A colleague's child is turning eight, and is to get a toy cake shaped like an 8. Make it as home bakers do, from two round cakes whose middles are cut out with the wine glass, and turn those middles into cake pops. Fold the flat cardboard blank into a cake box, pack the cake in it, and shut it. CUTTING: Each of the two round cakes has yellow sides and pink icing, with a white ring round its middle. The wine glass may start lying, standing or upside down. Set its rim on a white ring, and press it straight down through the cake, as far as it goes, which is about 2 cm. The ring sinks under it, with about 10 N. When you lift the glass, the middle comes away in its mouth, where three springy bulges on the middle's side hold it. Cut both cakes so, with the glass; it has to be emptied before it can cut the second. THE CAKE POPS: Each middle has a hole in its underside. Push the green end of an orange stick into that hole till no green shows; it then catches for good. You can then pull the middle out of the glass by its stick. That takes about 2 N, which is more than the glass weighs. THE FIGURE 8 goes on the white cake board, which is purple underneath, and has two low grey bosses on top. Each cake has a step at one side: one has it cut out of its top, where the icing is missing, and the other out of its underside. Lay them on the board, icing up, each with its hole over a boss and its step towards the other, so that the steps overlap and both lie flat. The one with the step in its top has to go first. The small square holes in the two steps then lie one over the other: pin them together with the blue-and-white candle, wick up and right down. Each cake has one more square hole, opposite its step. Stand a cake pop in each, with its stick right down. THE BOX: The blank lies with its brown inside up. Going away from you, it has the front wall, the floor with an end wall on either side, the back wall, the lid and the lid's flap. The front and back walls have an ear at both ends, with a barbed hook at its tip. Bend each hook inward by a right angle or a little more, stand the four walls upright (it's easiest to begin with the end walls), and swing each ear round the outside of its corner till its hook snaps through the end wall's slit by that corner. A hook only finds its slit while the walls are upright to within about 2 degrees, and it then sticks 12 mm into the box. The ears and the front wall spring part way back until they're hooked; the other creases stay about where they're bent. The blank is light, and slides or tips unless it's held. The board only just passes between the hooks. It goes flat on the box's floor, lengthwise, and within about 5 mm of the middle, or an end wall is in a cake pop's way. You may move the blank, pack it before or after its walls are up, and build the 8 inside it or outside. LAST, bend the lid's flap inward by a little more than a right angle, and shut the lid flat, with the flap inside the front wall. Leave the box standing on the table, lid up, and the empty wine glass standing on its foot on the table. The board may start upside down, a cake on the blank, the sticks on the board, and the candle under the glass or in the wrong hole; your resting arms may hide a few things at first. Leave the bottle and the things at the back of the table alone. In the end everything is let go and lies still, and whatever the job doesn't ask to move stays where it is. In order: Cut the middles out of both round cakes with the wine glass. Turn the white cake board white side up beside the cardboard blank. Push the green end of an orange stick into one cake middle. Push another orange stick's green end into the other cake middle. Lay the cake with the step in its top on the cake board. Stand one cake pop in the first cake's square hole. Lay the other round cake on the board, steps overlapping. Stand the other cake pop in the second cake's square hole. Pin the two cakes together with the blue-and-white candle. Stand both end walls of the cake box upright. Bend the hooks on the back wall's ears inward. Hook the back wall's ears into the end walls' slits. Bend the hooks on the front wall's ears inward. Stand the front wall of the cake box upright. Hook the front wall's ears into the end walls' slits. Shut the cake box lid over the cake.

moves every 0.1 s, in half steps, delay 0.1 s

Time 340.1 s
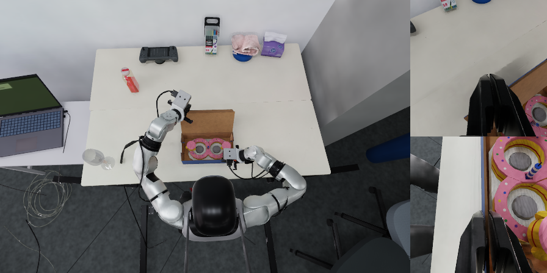C572 R521738299429570496499504600003e583694268 L486695349543562566584499446000e450676284

R497498505
R497498505
R497498505
R497498505
R497498505
R497498505
R497498505 L503512497
R497498505 L506522493
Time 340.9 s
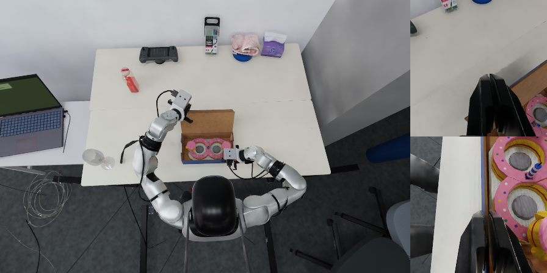C572 R521738299429570496499504600003e583694268 L486695349543562566584500446000e450676284

R497498505 L509522486
R497498505 L508514481
R497498505 L507514477
R497498505 L508518473
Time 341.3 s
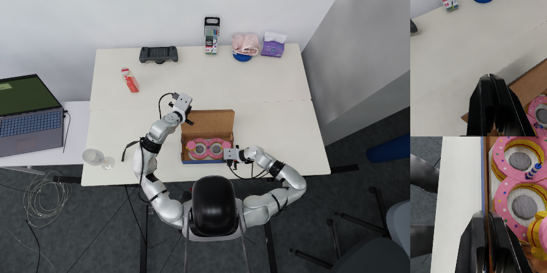C572 R521738299429570496499504600003e583694268 L487697348542560568585502447000e448678284

R497498505 L509522471494504499500
R497498505 L509526469492504500500
R497498505 L510530467492504500500
R497498505 L510530467492504500500
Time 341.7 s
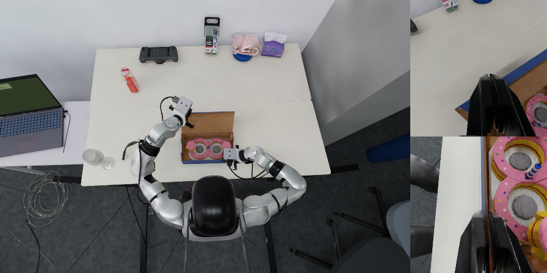C572 R521738299429570496499504600003e583694268 L487698345542560569585502447000e446681282

R497498505 L509526469494504499500
R497498505 L509522471
R497498505 L507516479
R497498505 L506510485
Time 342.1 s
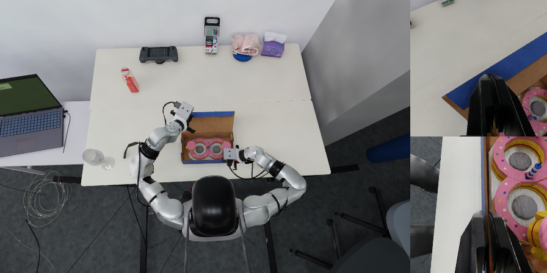C572 R521738299429570496499504600003e583694268 L488701342542560568584501446000e444683281

R497498505 L502494482
R497498505 L502476476
R497498505 L483468476496510489540e486498489
R497498505 L465468482497516477540e471504475
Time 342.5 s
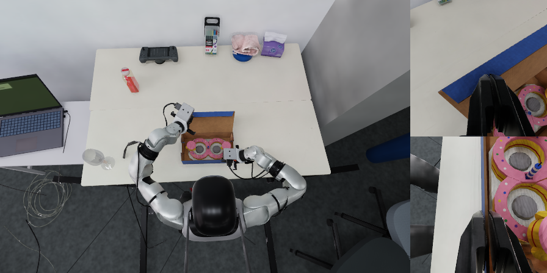C572 R521738299429570496499504600003e583694268 L489699339544561566583499445005e443683280

R497498505 L447486490501520471530
R497498505 L442500493501522471509
R497498505 L448516496501524469500
R497498505 L452522495503524468500
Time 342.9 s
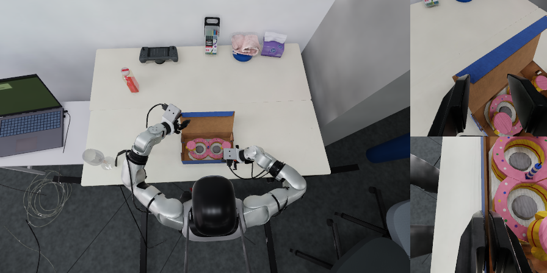C572 R521738299429570496499504600003e583694268 L481698336561554558575484435040e437684274

R497498505 L460532495503522470500
R497498505 L468530497504518476500
R497498505 L476524498503514480500
R497498505 L484516498501508488500
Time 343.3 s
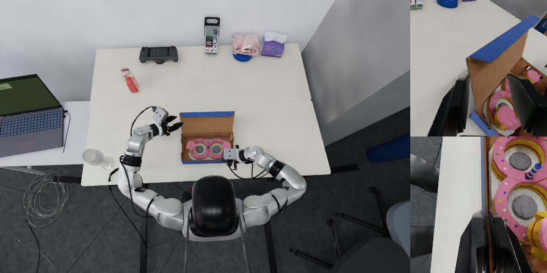C572 R521738299429570496499504600003e583694268 L475703336576541550563473427040e434688270

R497498505 L486516497500506490500
R497498505 L488516497498506489500
R497498505 L488520497498506489500
R497498505 L488518497498506489500
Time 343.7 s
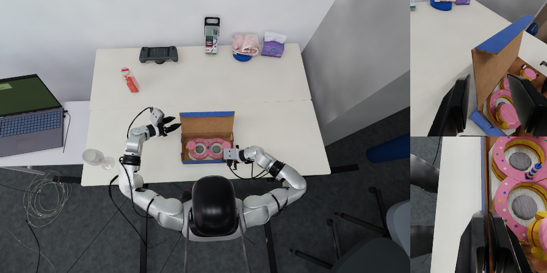C572 R521738299429570496499504600003e583694268 L473706336581536546557469424040e435690270

R497498505 L489518495498506491500
R497498505 L488518497498506491500
R497498505 L488518497498506491500
R497498505 L490514498
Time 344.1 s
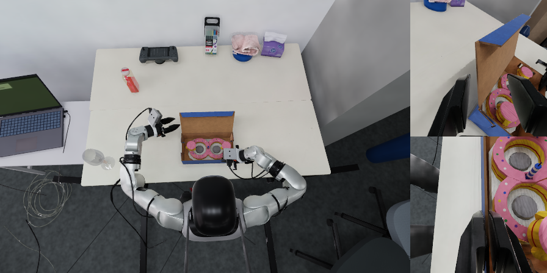C572 R521738299429570496499504600003e583694268 L472708336585531543552466422040e435692271

R497498505 L495508497
R497498505 L497504497
R497498505 L499504496
R497498505 L499504496
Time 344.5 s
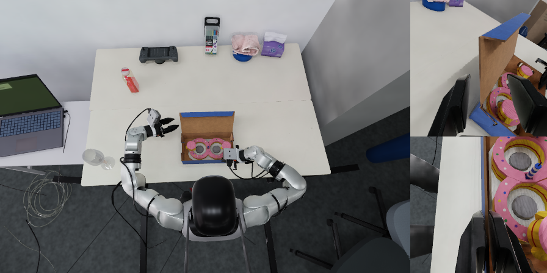C572 R521738299429570496499504600003e583694268 L471709336586530542551465421040e436692271

R497498505 L499504496
R497498505
R497498505
R497498505
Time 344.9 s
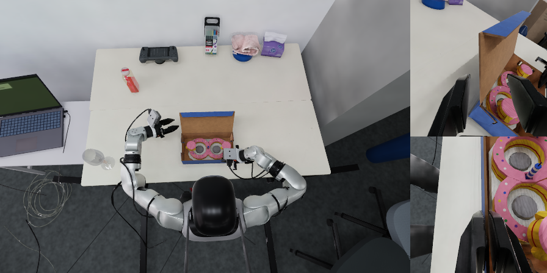C572 R521738299429570496499504600003e583694268 L471710335586531542551465421040e436693271

R497498505
R497498505
R497498505
R497498505
R497498505 L518506510
R497498505 L538512521
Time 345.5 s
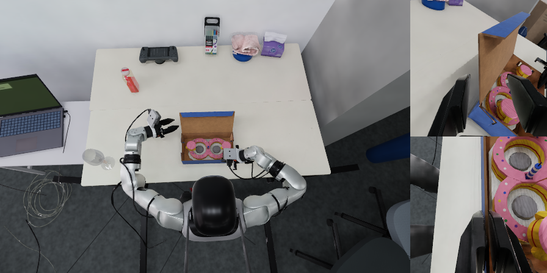C572 R521738299429570496499504600003e583694268 L471710335586530542551465422040e436693271

R497498505 L549516526
R497498505 L544520525
R497498505 L530518519497498503500
R497498505 L525514516
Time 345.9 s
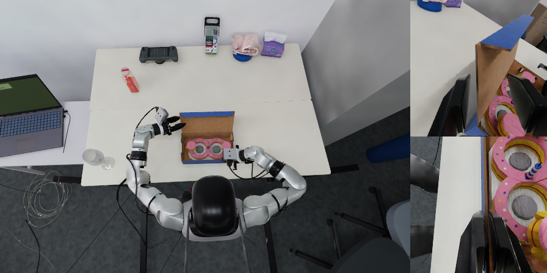C572 R521738299429570496499504600003e583694268 L479712339586528542550464421040e439695274

R497498505 L513506497509508506500
R497498505 L507500481521518507500
R497498505 L501494467531524509500
R497498505 L504494466535526510500
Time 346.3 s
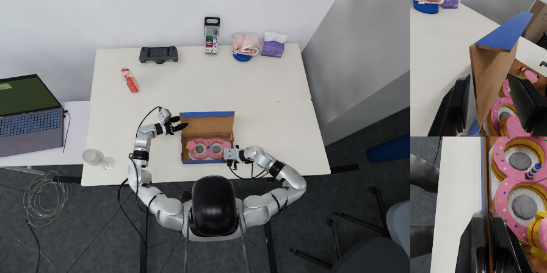C572 R521738299429570496499504600003e583694268 L480712338588528540547470417040e440696274

R497498505 L505496462535528510500
R497498505 L509496463537530511500
R497498505 L509498463536530513492
R497498505 L509498463536528515492
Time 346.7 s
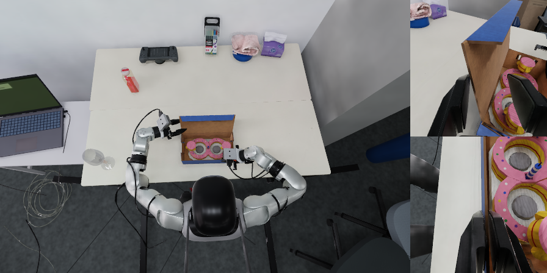C572 R521738299429570496499504600003e583694268 L479712333591526533536493407037e437697271

R497498505 L511500463535528516492
R497498505 L511504463535528516495
R497498505 L510506465535528516493
R497498505 L508508467535526518495
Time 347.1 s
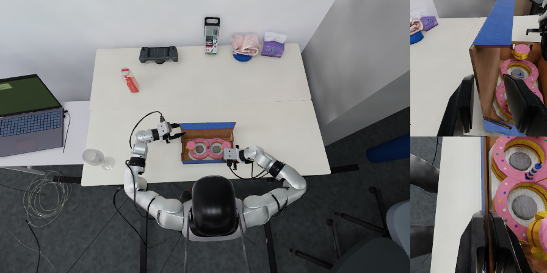C572 R521738299429570496499504600003e583694268 L479712328592528528525512404029e436698269

R497498505 L508510467534524520494
R497498505 L508512467534524520495
R497498505 L509514469534524522493
R497498505 L509516469536522523495
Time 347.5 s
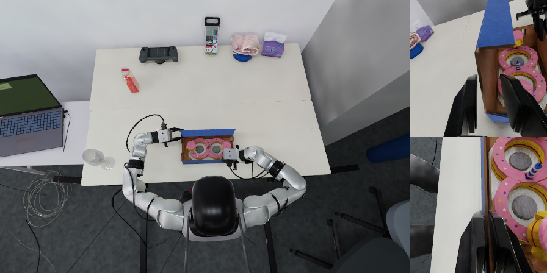C572 R521738299429570496499504600003e583694268 L479714324591533524513533406022e435698266

R497498505 L511512480527518517491
R497498505 L513508489519512508493
R497498505 L512504493510510502484
R497498505 L508504494504506501487
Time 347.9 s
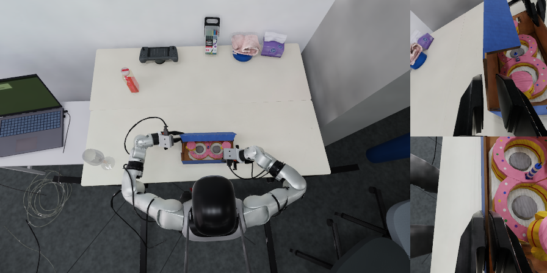C572 R521738299429570496499504600003e583694268 L479714322590537524504547412009e434699265

R497498505 L505506495
R497498505 L504504499
R497498505 L504504499
R497498505 L504504499
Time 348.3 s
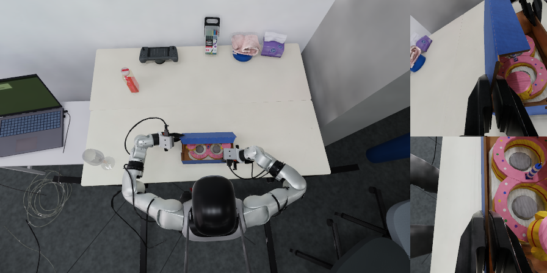C572 R521738299429570496499504600003e583694268 L479715322590538522502548412003e434699265

R497498505504500501514 L504504499
R497498505504500501514 L504504499
R495494505505498503511
R489484510509496506500
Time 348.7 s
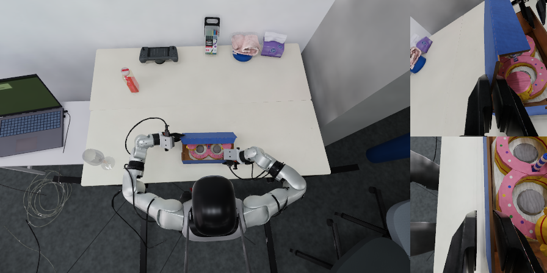C572 R522741298431572495500507600014e583694268 L480715322590537522501549413003e434699266

R491486510507498504500
R496488509506500501500
R497492505
R512484501
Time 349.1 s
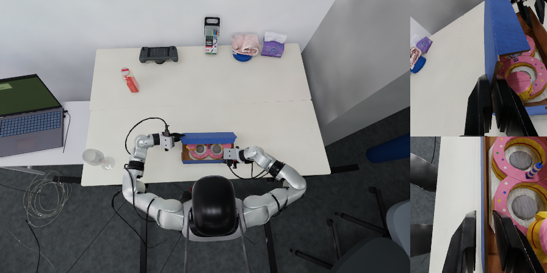C572 R521739299430571497499503600015e583693268 L480715322590537522501549413003e434699265

R526474502
R543456502 L499506494510500500498
R548444497 L499510485522500501498
R548446497 L500510484528500502498
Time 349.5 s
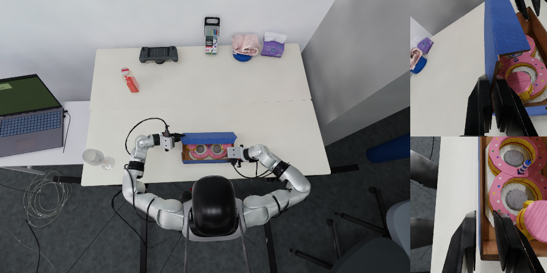C572 R526734300431572498499502600015e585689266 L480715321590536523502551414003e434700265

R552454504500502502485 L500512484528500502498
R561462510500506500485 L498512483528500502498e499522477
R574464515500510498494 L498514483530500503498e499524477
R551474510500506500500 L496510489520500503498
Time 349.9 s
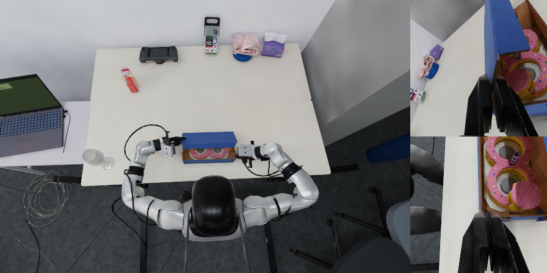C572 R537727301432573499501501600000e587682261 L481717318590531529503565424003e433702261

R528460521500508500500 L496512489521502505498
R514444530500508498500 L496514489524500504498
R516430539501512496500 L495516486530500503498
R513456524499510498500 L495520485536500504498
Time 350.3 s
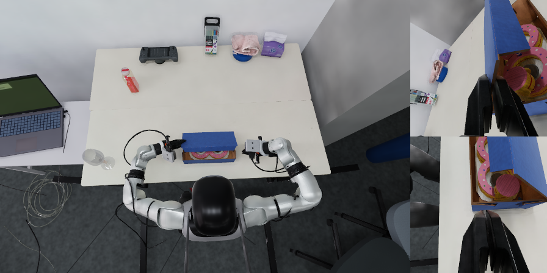C572 R542718305433574503503499600000e587678260 L481719316590527533502575434003e434706258

R510484511496508499500 L496524483540500503498
R508500502 L496528483544500504498
R505500503 L493530484544500504498
R503500503 L492520490530500505498
